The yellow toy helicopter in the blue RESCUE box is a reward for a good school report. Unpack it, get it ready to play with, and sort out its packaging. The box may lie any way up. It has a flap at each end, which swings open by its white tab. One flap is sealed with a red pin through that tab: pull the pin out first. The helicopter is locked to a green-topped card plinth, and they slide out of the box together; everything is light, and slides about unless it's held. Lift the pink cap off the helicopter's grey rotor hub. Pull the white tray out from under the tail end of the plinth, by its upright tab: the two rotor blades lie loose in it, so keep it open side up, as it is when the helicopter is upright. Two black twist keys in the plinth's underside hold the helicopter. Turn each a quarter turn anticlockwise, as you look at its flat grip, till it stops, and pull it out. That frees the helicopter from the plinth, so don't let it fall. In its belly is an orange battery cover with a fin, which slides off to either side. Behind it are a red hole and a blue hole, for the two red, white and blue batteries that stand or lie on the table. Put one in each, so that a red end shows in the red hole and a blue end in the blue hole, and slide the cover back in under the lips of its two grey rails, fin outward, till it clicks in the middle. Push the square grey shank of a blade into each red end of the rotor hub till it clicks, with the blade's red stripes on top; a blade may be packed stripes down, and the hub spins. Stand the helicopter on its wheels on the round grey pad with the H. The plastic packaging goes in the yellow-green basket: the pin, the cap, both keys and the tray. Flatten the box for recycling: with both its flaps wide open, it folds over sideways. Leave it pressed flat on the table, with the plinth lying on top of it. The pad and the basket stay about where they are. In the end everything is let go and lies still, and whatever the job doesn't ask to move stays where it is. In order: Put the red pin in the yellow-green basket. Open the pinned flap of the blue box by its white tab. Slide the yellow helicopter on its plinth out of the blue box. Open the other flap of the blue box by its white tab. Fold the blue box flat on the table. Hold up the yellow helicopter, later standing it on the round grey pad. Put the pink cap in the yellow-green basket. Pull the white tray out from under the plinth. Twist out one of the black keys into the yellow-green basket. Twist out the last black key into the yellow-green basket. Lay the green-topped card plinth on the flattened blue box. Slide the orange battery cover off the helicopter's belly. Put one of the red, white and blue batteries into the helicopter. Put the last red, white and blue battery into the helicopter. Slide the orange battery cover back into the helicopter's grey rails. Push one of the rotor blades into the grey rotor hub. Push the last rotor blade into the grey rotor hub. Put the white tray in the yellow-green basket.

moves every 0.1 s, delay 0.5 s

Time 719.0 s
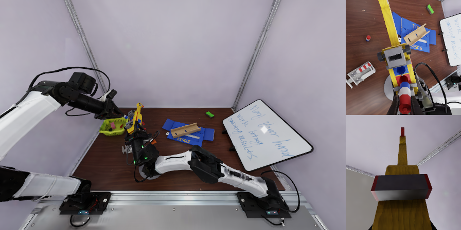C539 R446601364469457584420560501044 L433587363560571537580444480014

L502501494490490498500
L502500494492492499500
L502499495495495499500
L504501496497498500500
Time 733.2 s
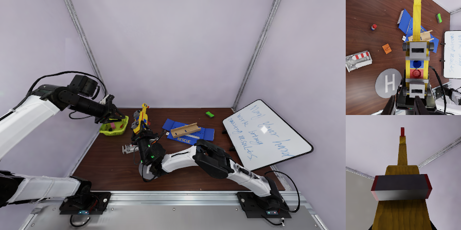C539 R454599364467460586424565501044 L433590360555574539579438505024

R513457476503497506490 L504505510503498502500
R510462482502498507490 L506511519505496505500
R510469493502499507490 L507520531508492509500
R510475499501500505490 L506530539510490512500
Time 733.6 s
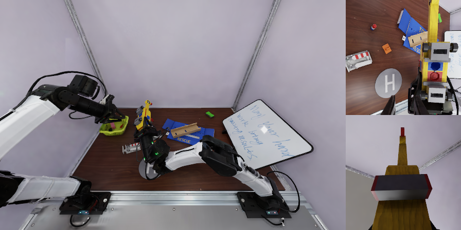C539 R459593363468461587424565501044 L434590360556573539578438505024

R510476501501501505490 L503535542511488514500
R510476501501501505490 L496536544513486515504
R510476501501501505490 L491535543515486515500
R508479501501500505490 L487534541515486515500
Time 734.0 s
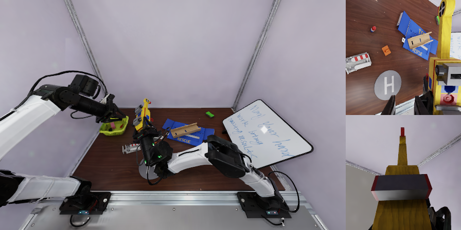C539 R460588356466459585423564500044 L434590361555573540578438505024

R506487501501500503490 L483535538515486515500
R502497501 L481535536515486516500
R498506501 L480536534515487516500
R495509500 L480536533516487517505
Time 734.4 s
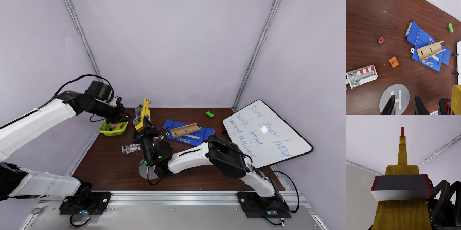C539 R461586356466459585422563500044 L437600371543576549585447507025

R495509500 L481536532516488518505
R495509500 L482533529516489518500
R495508500 L487532530517489519500
R495508500 L491531530519488521500
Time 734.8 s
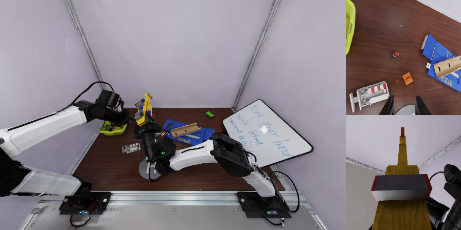C539 R464579356469456584419558501044 L433610378530575559589456511026

R496508500 L494525526517490519500
R496508500 L503520526517490519500
R496508500 L510512527518489518500
R496507500 L515508525518490517500
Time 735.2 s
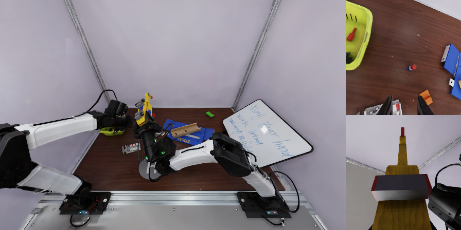C539 R464579356469456584419558501044 L429623385513573567593467518031

R496506500 L521504523517491516500
R496506500 L521494523517491513500
R497505500 L521488523517491511500
R498503499 L514488516514492509500
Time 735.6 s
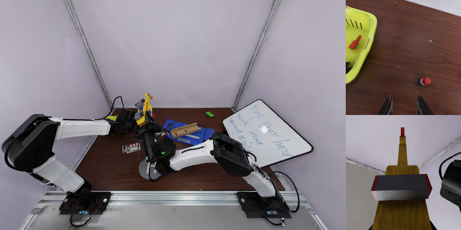C539 R464580356469456584419559501044 L430636393495566575596482522031

L504496509511493507500
R500498499 L497501504508493506500
R501498499 L496504502507494505500
R501498499 L497503500505495505500
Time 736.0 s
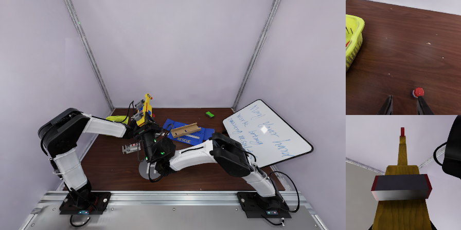C539 R463581356468457584420560501044 L438643399485558580597492524031

R501498500 L497501499505496504500
R501498499 L497501499505497504500
R501498499 L496502499505497504500
R501498499 L496506497504497504500
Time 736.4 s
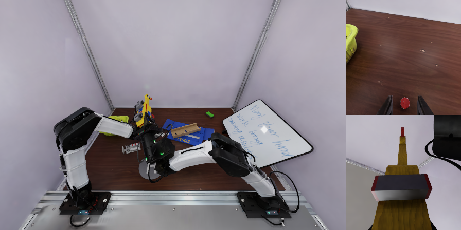C539 R463582356468457584421561501044 L442644402480551583596494527031

R501498500 L495508496503497505500
R501498500 L494507495502497505500
R501498500 L493505494502497505500
R501498500 L493503493502497505500
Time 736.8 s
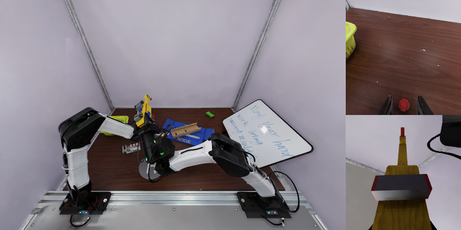C539 R462582356468457584421561501044 L443646403479550584596493527031

R501498499 L493502493502497505500
R501498500 L492502493502497505500
L492503493502497506500
L493502493501497505500
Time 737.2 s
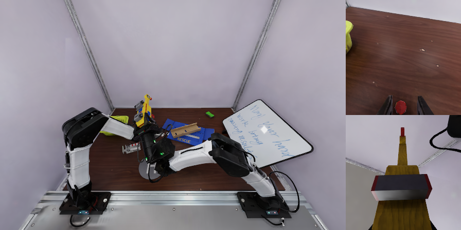C539 R462582356468457584421561501044 L443648404480549585596492527031

L495500496501498504500
L497499499501499503500
L497500499
hold
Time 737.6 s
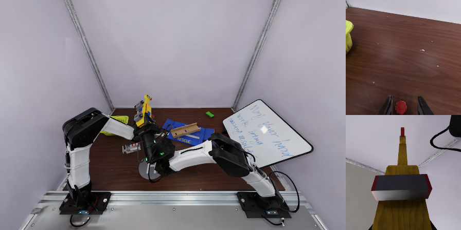C539 R462582356468457584421561501044 L443648403479549585596493528031

hold
hold
hold
L501506501
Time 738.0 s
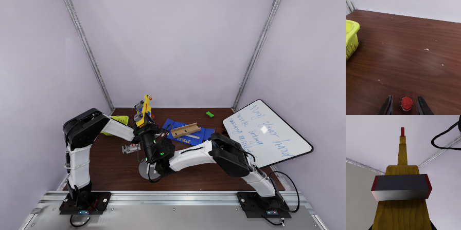C539 R462582356468457584421561501044 L442648402476547585595495530031

L501512501
L501518500
L501521500
L501513500
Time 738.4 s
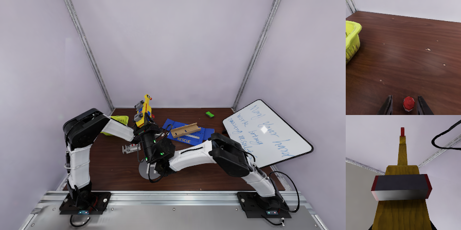C539 R463582356468457584420561501044 L441648402475546585595497530031

L502505501
L502499502
L502498502
L502499501
hold
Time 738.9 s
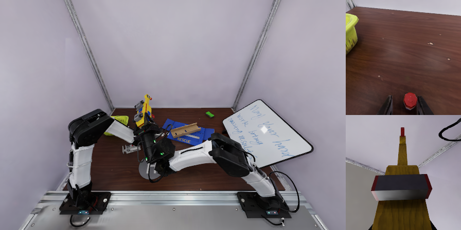C539 R463582356468457584420561501044 L441653402474547585595498530031

L501500500500500499470
L501500500500500499470
L501500500500500499482
L501500500500500499487
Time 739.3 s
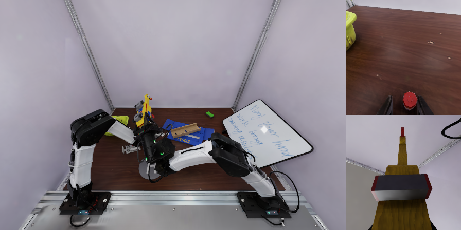C539 R463582356468457584420561501044 L441654402475546585595497530031

L501500500500500499487
L501500500500500499487
hold
hold
